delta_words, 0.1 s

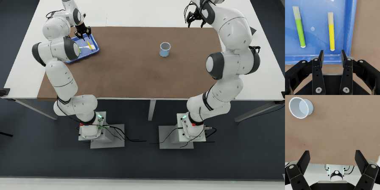R 366 758 857, -3 100 -6, 100 3 2, 88. L -489 987 980, 4 100 -1, 88 -3 47, 42. Camera 1105, 0 91 41, 100 0 0

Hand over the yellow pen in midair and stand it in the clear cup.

L left 6 down 46 away 22 ccw 3 tipleft 2
